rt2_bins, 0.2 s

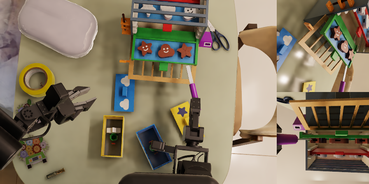R 366 -123 154, 100 -5 3, -3 1 100, 18. L 361 208 203, 49 -66 -57, -81 -59 0, 29. Camera 163 45 1168, 22 1 -97, 5 -100 0

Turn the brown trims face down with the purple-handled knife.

0 127 150 127 129 126 126 255 128 128 128 128 128 128 184
